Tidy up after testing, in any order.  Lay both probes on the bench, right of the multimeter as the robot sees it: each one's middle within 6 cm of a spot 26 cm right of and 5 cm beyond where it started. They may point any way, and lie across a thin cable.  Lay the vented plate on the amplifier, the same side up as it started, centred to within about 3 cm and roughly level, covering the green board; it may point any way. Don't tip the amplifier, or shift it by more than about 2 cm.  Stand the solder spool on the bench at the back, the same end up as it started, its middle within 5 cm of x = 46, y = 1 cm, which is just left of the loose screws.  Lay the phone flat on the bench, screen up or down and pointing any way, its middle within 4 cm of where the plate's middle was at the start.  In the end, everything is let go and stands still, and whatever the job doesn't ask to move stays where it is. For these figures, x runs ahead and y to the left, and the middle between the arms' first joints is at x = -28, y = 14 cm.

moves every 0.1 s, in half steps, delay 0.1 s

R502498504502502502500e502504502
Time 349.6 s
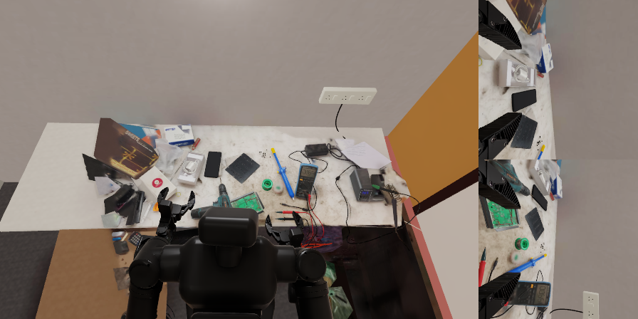C559 R554781353484527595599501516106e566730214 L441780381513526596599501486106e426757235

R503496516504506506500e503516508
R506492534507512515500e509536517
R507490551509516523500e514552527
R506490563510520527500e517566539
R503492572510522533500e521578551
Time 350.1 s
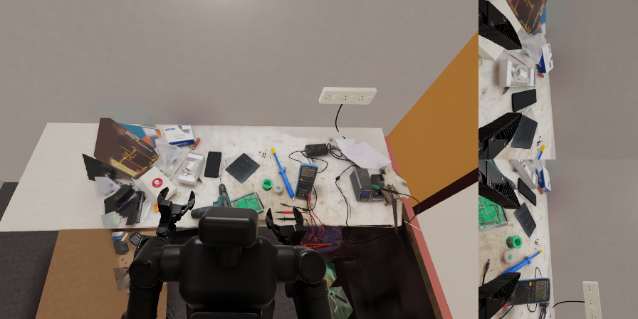C559 R557780362494521598599516503106e568739220 L441780381513526596599501486106e426757235

R497496580508522537500e524584564
R488504587503520538500e527588578
R476510593497516540500e530588592
R466518592491514538500e531582604
R454522591488510535500e530574616
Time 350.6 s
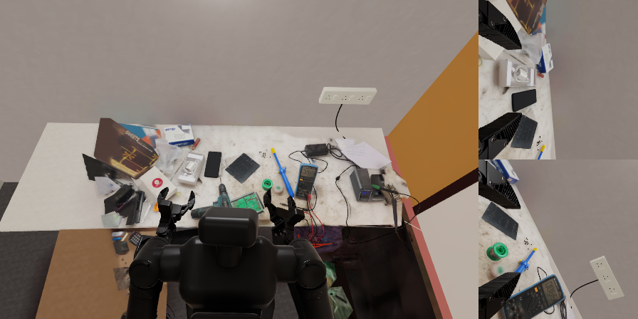C559 R555783383506523597586549483106e575758239 L441780381513526596599501486106e426757235

R442528588482504531500e532564624
R438528582478502525500e533550631
R439526574475500516500e533536634
R444526564471496510500e531522632
R452522553470494504500e530508628
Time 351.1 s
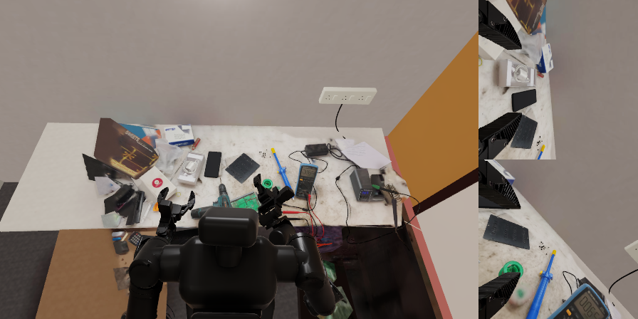C559 R540795401502550587573559465106e584769272 L441780381513526596599501486106e426757235

R467518544470496496500e530496622
R480514535473496490500e526488614
R492510528475496488500e525480600
R505506520477498486500e522476588
R513500517479500487500e517474573
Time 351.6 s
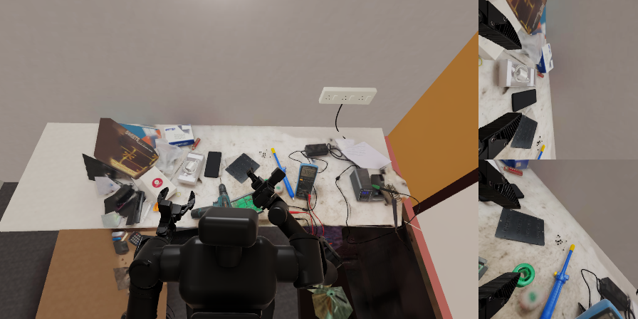C559 R537800407504569572577544453106e589768295 L441780381513526596599501486106e426757235

R513496513483500487500e514478559
R513494509489500489500e511482541
R510496507494500494500e509488523
R506500502e503494508
hold
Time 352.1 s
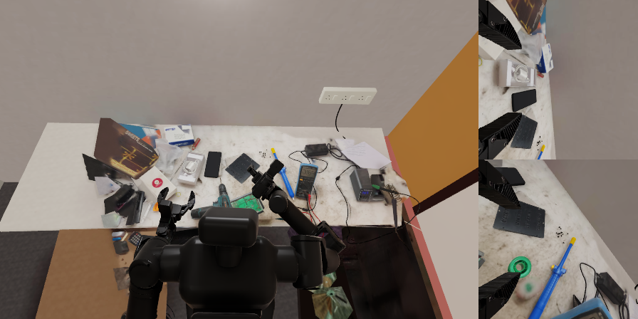C559 R539799408510575565580534450106e592764306 L441780381513526596599501486106e426758236

hold
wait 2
R498504504500500500494 L517508515496504500500
R495508510500500500494 L534516532492508501500
R491510513500500500488 L555520554490514501488e448544583
R489510515500500500490 L568524567488518503488e443550608
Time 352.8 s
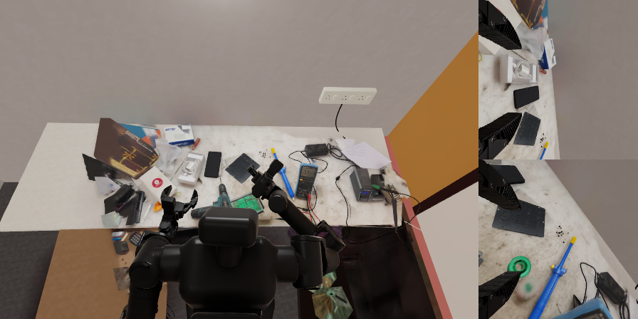C559 R539801410510576565579533449098e590764307 L449785388520533592598501479101e423764248

R487514519500500502484 L577528577486522505481
R487516521502500502488 L585528582486522503486
R485518521502500500481 L586526586486522501483
R482520523500500500486 L587528584484522501488
R482522525500498500479 L584528586484520503484
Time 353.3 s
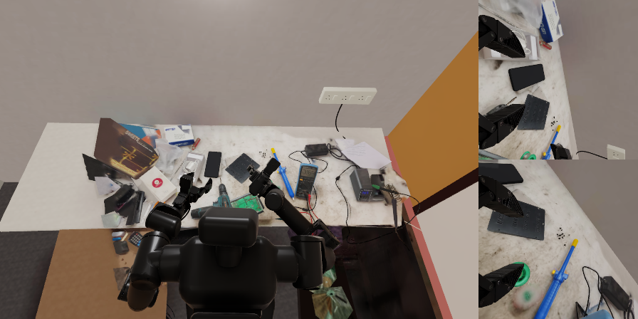C559 R535806415510576565579533449075e586765310 L469795407535548580592498461076e420772280

R484522527500498500485 L584528586484520503488e510500647
R484528525500500500478 L587528584484522503484e513486643
R484528527502500500484 L579532585486522505488
R484530523500500500479 L585532584484522503483
R486530523500500500486 L583532582482520505488
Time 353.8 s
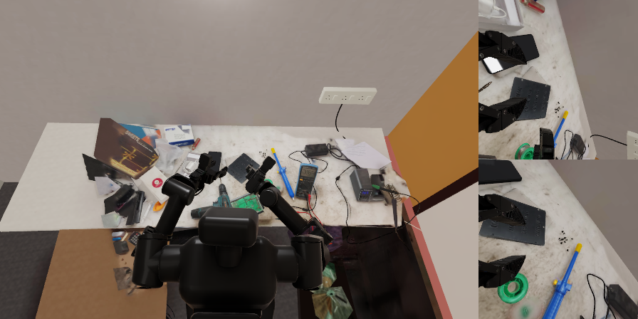C559 R532814421510576565579533449046e581766313 L491804427548560564583493445054e427768314

R489528521500500500482 L577534581484518505485
R491526517500500500488 L571540579486518503490e542432615
R491522517502500500486 L552554568490514503490e540434593
R491520515502500500491 L534560560492510505494
R493516512500500500490 L523560542494506504495
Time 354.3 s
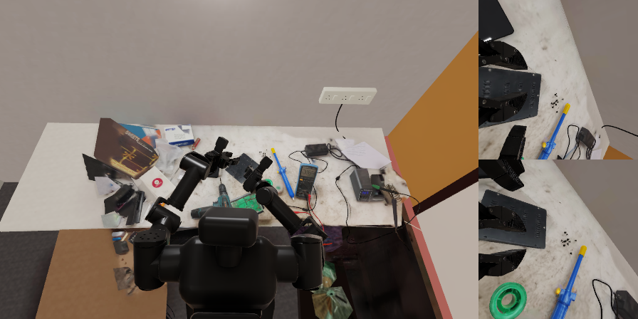C559 R531820425510575565579533449027e577767315 L506816444554567551575488435039e437756336

R493512510500500502493 L514548531
R495506508 L503528516
R496502504 L500510504e503484512
R496498502 Le495490508
R496496502 L496502502
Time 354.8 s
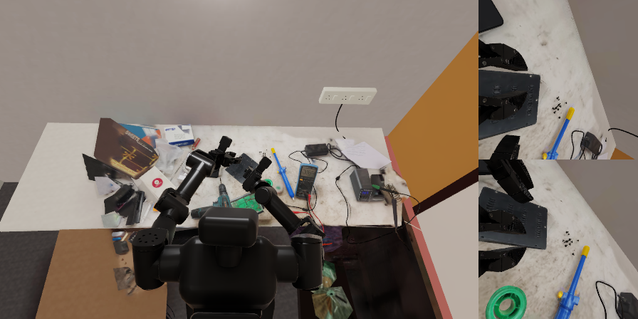C559 R530822425510576565579533449022e576767316 L507821447554568550575487435037e443751342

R496496502
R496496502
R496496502
R498496502
hold
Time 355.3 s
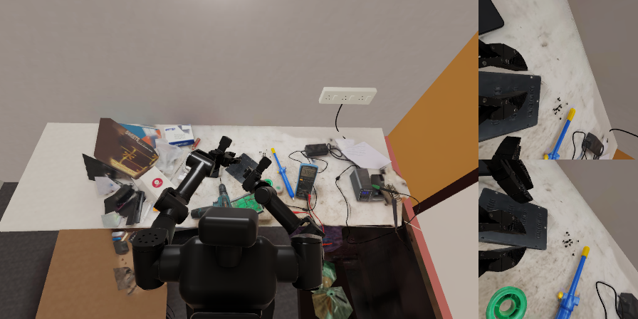C559 R530821425510575565579534449022e575767316 L507821447554568550575488435037e443750342

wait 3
R500512500 L496510498498502500500
R498522498 L492520495
R500530494 L490526495
R501534492 L494526494500502500500
R501532492 L499528492
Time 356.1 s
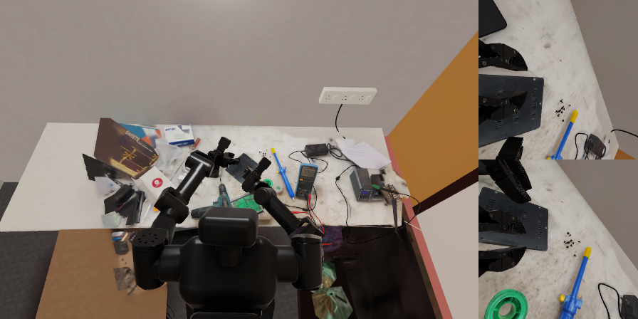C559 R529825426509575566579535449022e574767316 L505825447555568549574488434037e443750343

R500530494 L501526492
R496520500 L507516490e496496504
R494512502 L509506489e488498503
R489502507 L505504488
R489502507e497492520 L509502489
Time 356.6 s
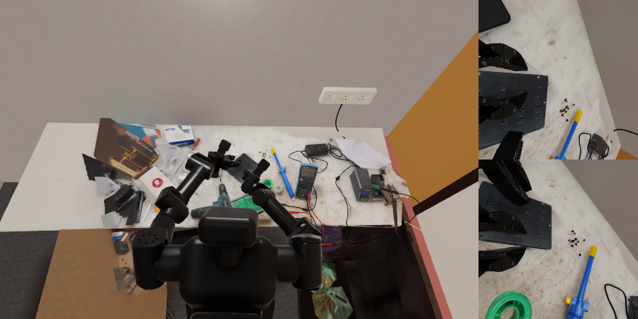C559 R528828427509575565579534449022e573767316 L507828446555568549574488434037e443750343

R491502507e499490520 L511502489
R492500505 L515500485
R492498503 L517498485
R492498501 L519498485
R490494499 L519496487e490494505
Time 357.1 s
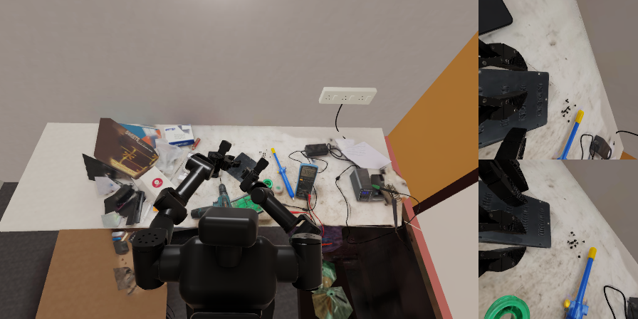C559 R528828428511575565579533448022e572766319 L506828445553569550575490435038e441751342

R490490499 L519492487e487492507
R488480501 L517482489
R490472503e511490513 L519474491
R492460505e515488515 L518464493
R492452505 L518456493
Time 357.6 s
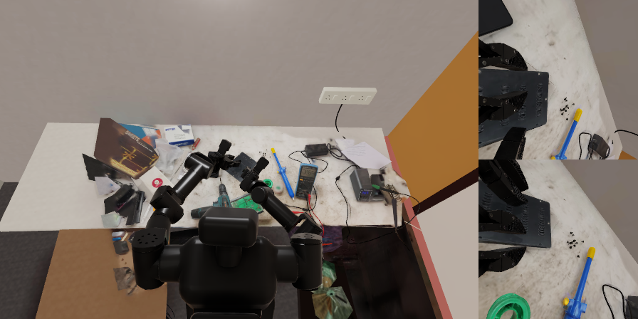C559 R528824427511576564579533448022e574765320 L506824445553569550575489435038e437749343

R488448505 L516450493
R490448503 L516450493
R492454505 L518456493
R492464505 L518464493
R492478503 L519480491e492490505
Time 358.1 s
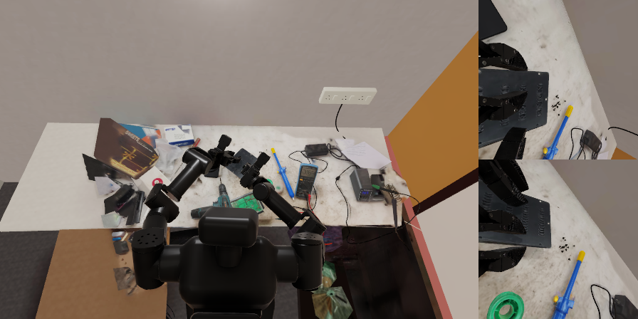C559 R528814427511576564579533448022e577764321 L506814445553569550576489435038e433748343

R492488503 L519490491e494492506
R492494501 L517498489
R492494501 L517500489
R492494501 L517500489
R492494501 L517500489
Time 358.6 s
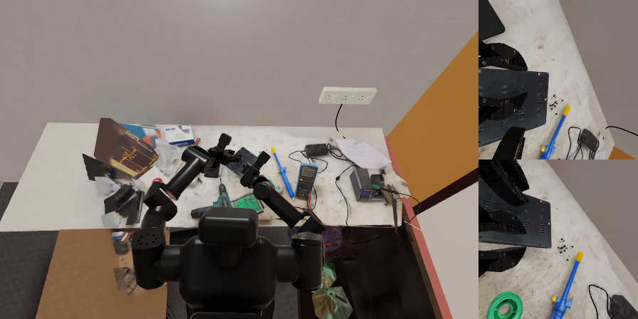C559 R528814427511576564579533448022e579763321 L506813445552568551576489436038e431749343

R492494501 L517500489
R492494501 L517500489
R492494503 L515500489
R492496503 L515500489
R492496503 L517500489
R492496501 L517500489
R492496501 L517500489
R494496496500496500500 L515500479498498498500
R497496488500490500500 L514500469498494498500
R499496478502486500500 L515500455496490498500
R500498474502484500500 L513500449496486498500
R500500466500482500500 L514500441496484498500
R501500462500480502500 L514500437496482498500
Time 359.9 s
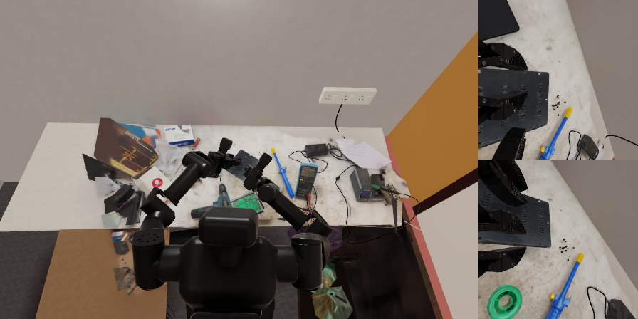C559 R529813422503576565585532458022e586761317 L505813436543570557585490448038e430756335

R501500458500478502500 L515500429496478496500
R503500456500478502500 L515500425496476496500
R505500454500476500500 L517500419494474496500e504544442
R503500454500476500500 L517500419494474496500e508538442
R501500454500476502500 L517500421496476498500
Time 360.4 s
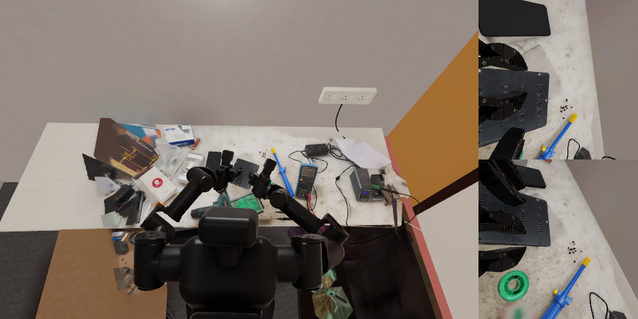C559 R532813412492576565591532474022e598757311 L504813421528571564595490470038e430766323

R501502452498476502500 L517502419494474496500
R501500452498476502500 L519500419494474494500
R497500452500476502500 L517500421496474496500e516526443
R497502452500476502500 L517500421496474496500e513520449
R497504450498476502500 L519502421496476498500
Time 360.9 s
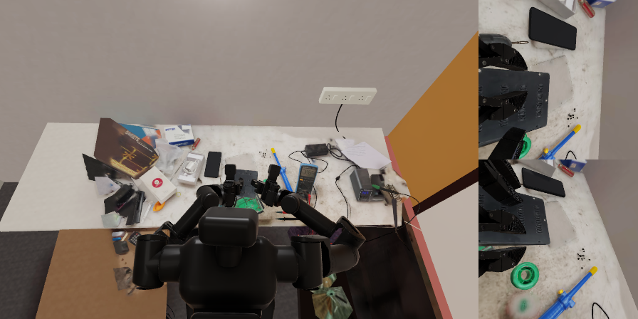C559 R533813402478576562594532494022e609750306 L504813403510573568599489497038e436773308

R495502450498476500500 L521502419494476496500
R495502450498476500500 L521500421494474496500
R491502449498476502500 L519500423496474496500e525510452
R493504447496476502500 L521500425496476496500e523508455
R491506451496478502500 L518500433496480498500
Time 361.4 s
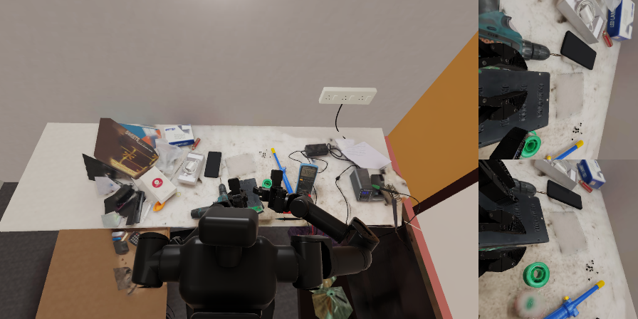C559 R534812391467576556594532513022e616742302 L505813385493575566597489523038e442777294

R491506455498480502500 L520498439496480496500
R489508457498482502500 L515500451498484496500
R491512459496484500500 L515504457498486496500
R488526469496490502500 L512518473500492498500
R489538477498494502500 L511530485500498498500
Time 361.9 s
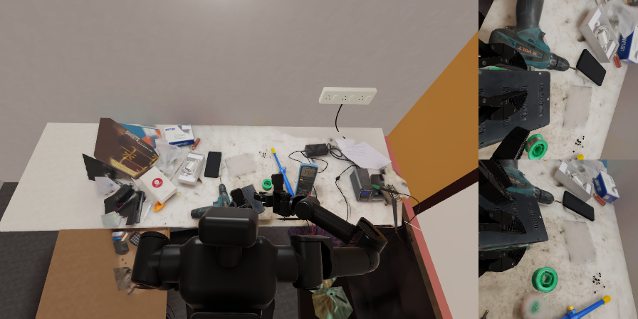C559 R534814385460576551592531524022e619738300 L507815374484576563592488538038e448777286

R489540481 L509530493
R489534481 L506524498
R489520485 L506512500
R487512483 L506502500
R487508485 L506498500
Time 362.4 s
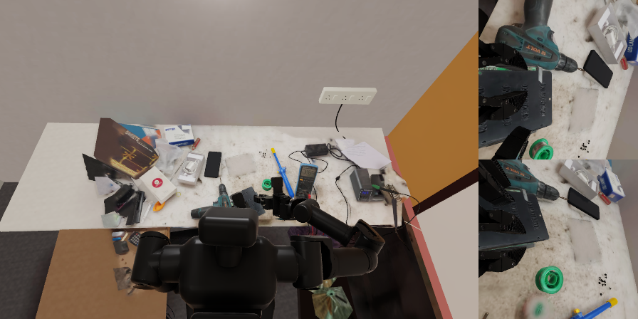C559 R534819385460576551592531525022e619739299 L508820373484577562592488538038e448777284

R487508485 L506498500
R487508485 L506498500
R487506485 L506498500
R487506485 L506498500
R487508485 L506498500
R487508485 L506498500
R487506485 L506498500
R487506485 L506498500
R487506485 L506498500
R487506485 L506498500
R495506488 L498498498
R501506490 L492498495
R510506495 L492498495
R520506499 L490496495
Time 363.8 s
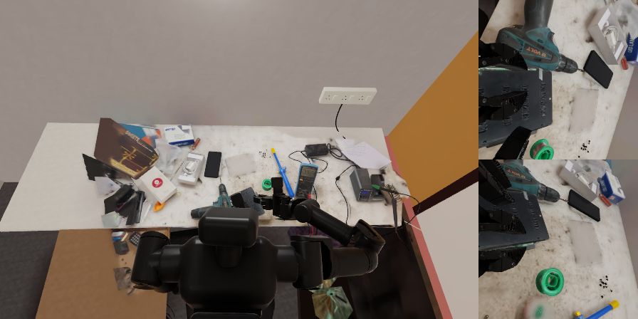C559 R534819384458576550591533526022e619738299 L507819372485577563592487537038e447778284

R522492503 L492486497
R518478505 L492476499
R516466503494516500500 L489460513502502504506
R520464499486530501500 L482450527506506506507
R529462492480544503509 L462464566508508507516
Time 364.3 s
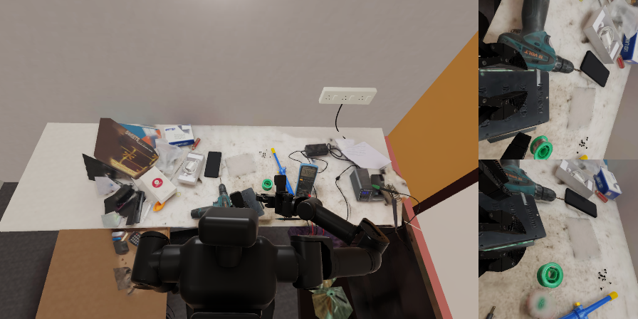C559 R537813384463578549592536514022e621736298 L506812374486576564593489534041e444777287

R539460487474554502509 L441486596507510509513
R554478474470562504514 L426494619511510511520
R566496468470566504510 L426496621511512511514
R573518457468566504513 L424496621509512511521
R575522455468566504510 L424494623509510511515
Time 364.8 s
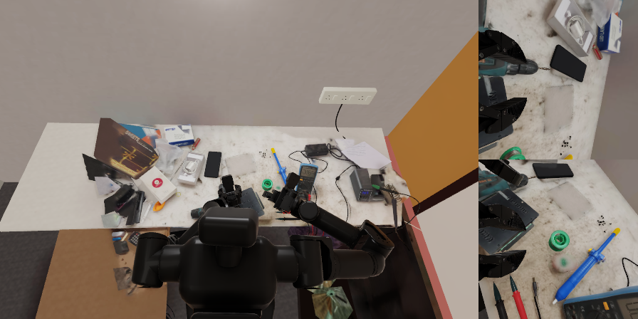C559 R552808377487591540578534447039e622735295 L491811403491570571598493520070e434774303

R579526453468568504513 L424496623511510513521
R577524455468568504510 L424496621509512513515
R573526457466568506513 L429522600507508511515
R569526460468568506509 L436544582508504507509
R558538470470564504512 L457560543502502506506
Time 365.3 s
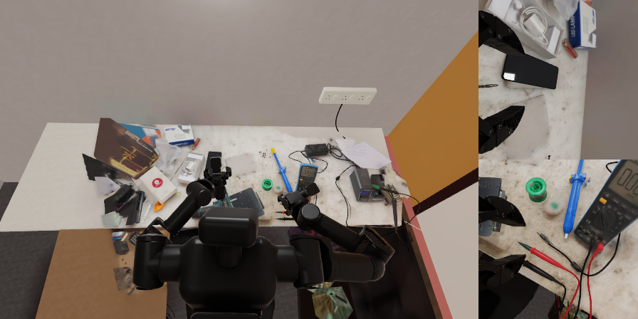C559 R571814367500599515529514405056e621738293 L476817427493564576599498510092e426770314

R542548475472558504508 L466558524
R525546484478546505509e482522525 L483532509
R517540489484534503505e490506529 L490512503
R514522497492516499500 L496500502
R506510498496504500500 L496500502e491494507
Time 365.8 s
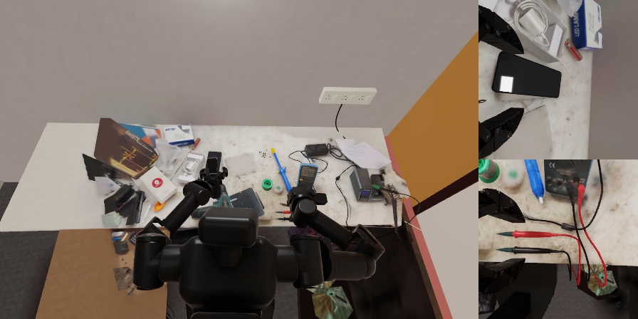C559 R575822364499600501499501400065e617743295 L474823429492565576599500511094e426769316

R504504498 L496498502e489494507
R502504496 L490498503
R502504494 L496500502
R502504494
R502502496
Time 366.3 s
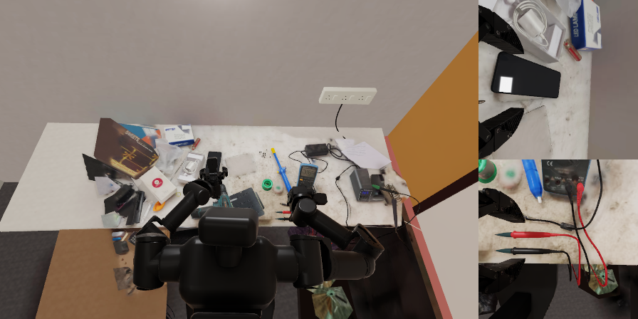C559 R575823364499600501499501400065e617743296 L473823429492564576599500511094e425768317

hold
hold
hold
hold
R502518496 L489516509
R505538492 L481532521500498500500
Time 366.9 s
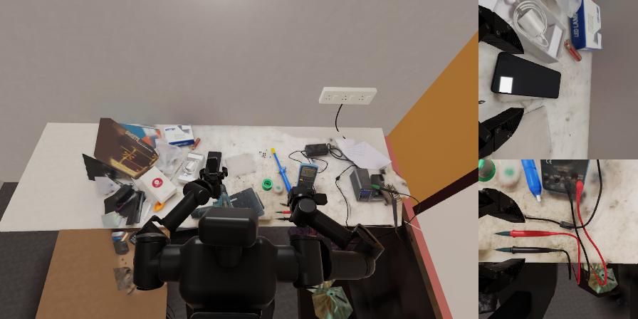C559 R576825364500600501499501400065e617743296 L472825430492564576599500511094e424768317

R503544490 L485536515
R501540492e499500508 L497530508
R498522496500500500460e503492512 L505516488500524500495
R504504500500500498460 L506502472500548500495
R502498504500500500460 L497498478500532500485
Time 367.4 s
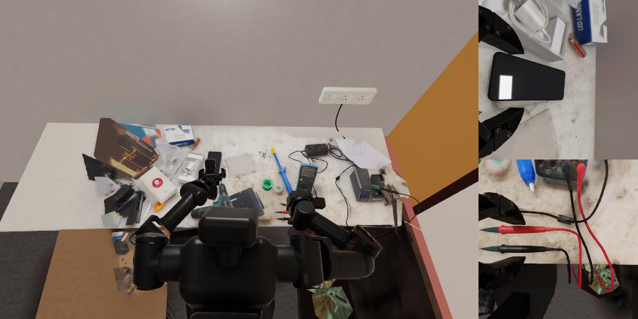C559 R576831363500600500499500400039e617744296 L471829430504564577600500495091e422767317

R500498500500500500460 L501500488500508500487
R500500498500500500472 L510502495500502500471
R500500498500500500476e506490506 L506502496500500500477
R500500498500500500476e504492506 L504502496498500500479
R500500500500500500476 L504502496498502498479
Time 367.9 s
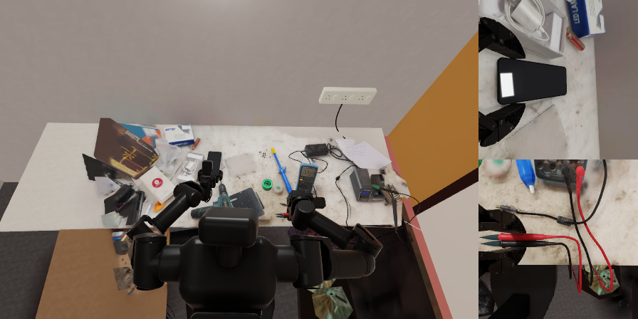C559 R576831363500600500498500400024e617743297 L471829429506564577600500492080e416765316

L502502498500502500479
R498486500 L502494498
R498472500 L502484498
R502450504 L500468500
R501434508 L498456506
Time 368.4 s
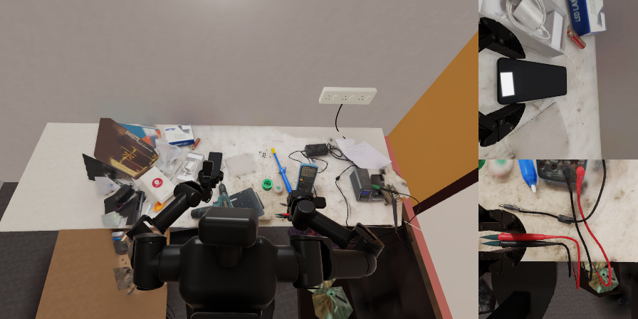C559 R576826362500600499498499400024e619740297 L472827427507565575600500490080e415765316

R501434508e521456517 L497448510
R499442508e519456519 L499446510
R503464508 L497460510
R502486506 L497478510
L495490508
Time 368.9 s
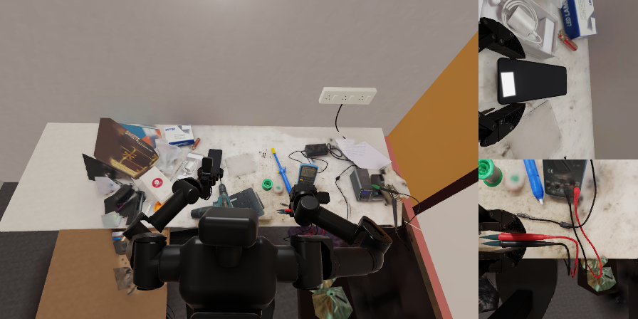C559 R576816363500600500498500400024e622734299 L472820427507565576600500490080e413764317

L497490508
L497490508
L497490508
L498492506
L498494504
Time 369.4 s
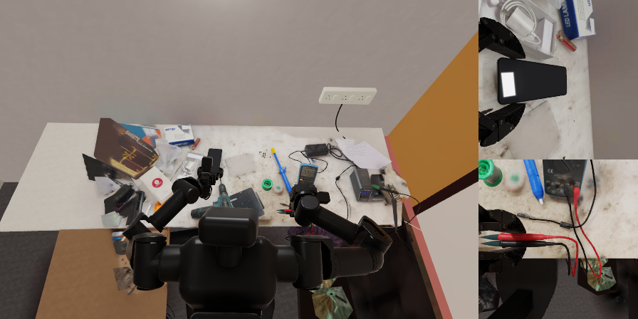C559 R576816363500600500498500400024e622733299 L472819428507565576600500491080e413764317

L500496502
hold
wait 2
R524500502 L526500498500508500490
R550500503 L554502496500516500490
R588498506 L589504492498524500490
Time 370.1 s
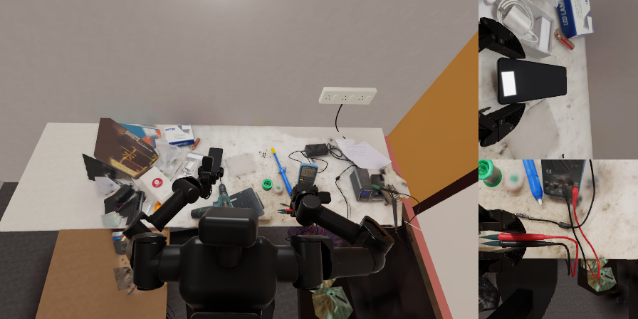C559 R580816363499600500499500400024e624729298 L476818428511564576599500486080e415763319

R606498505 L603508489498530500490
R626496508 L611504489500532500490
R632498509 L607506489500532500490
R633502517 L601516491500530500490
R631506523 L589526492500526502490
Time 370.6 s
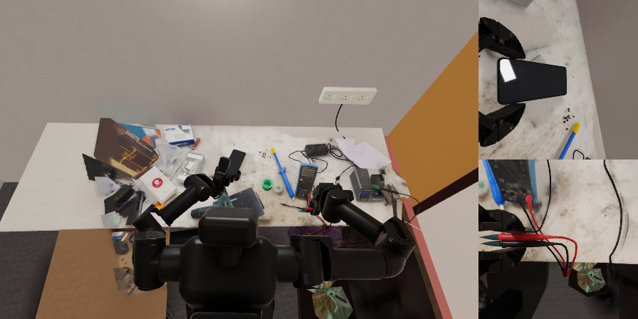C559 R608815366499600500499500400024e629716293 L503820426532564570591499459080e422763325

R626512534 L551540493498516502490
R623514544 L518548495500506502490
R607524549 L498546498e515510491
R595532548e470592532 L503538492
R556546532e468582528 L502520494
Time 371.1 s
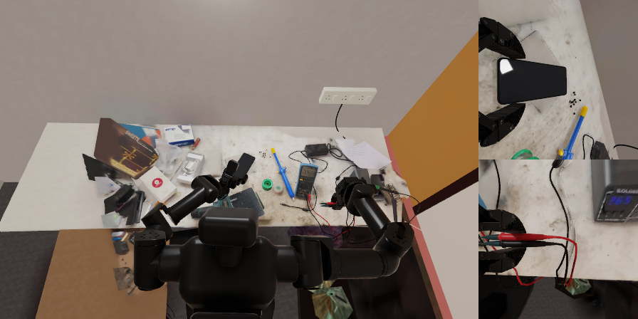C559 R637821375501600499500499400024e627722296 L510828425536564568588501453080e428763327

R521556515 L498510496
R504546506 L502506496
R500536502 L502506496
R500518500 L502506496
R498506500 L502504496
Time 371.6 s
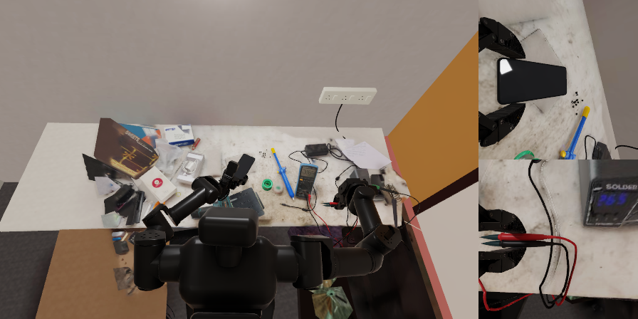C559 R640830377500600500498500400024e622733300 L510829426536564568588501453080e429763327

L502504496
L500504496
L500504496
L500504496
L500504498
L500502498
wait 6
R500500500500500500520 L500502498498500500518
R500500500500500500520 L500502498498500500518
R500500500500500500518 L498500502500500500515
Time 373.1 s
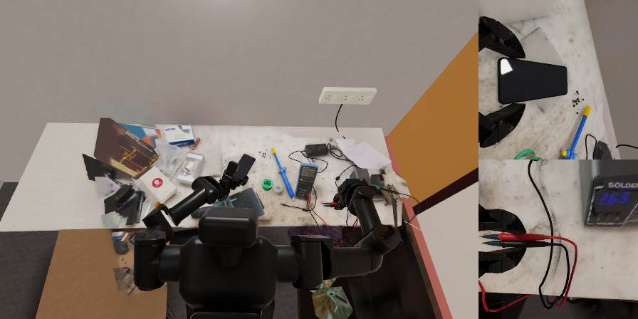C559 R640830377500600500498500400035e622733301 L510830425536565567588500453090e429763327

R500500498500500500508 L498496504502500498507
L498496504
hold
hold
hold
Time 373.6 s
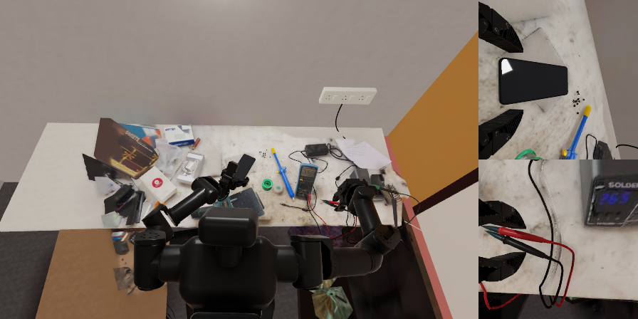C559 R640830377500600500498500400042e622732300 L510830425536564568588500453098e427763326

R498476498 L496472496
R496450498 L491446491500502500500
R488422497502494496500 L467424482500504500500
R474410492506486494500 L442414474500504502500
R441426488517464487507 L414420468500504502500
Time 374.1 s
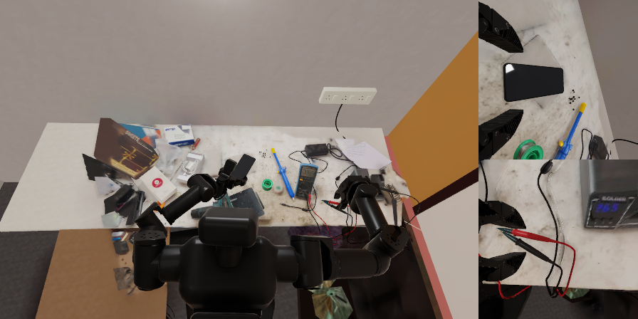C559 R636814378502600506505506400043e626718296 L501815419538566565587500450098e415760324

R413450484525446480507e528346476 L402430459498506500500
R386478470524434476510 L398442459
R386492464524434476507 L406444462500504502500e417468454
R382496468526434478509e491418515 L428458469
R386496472528434478507e491448519 L445466478500502500500
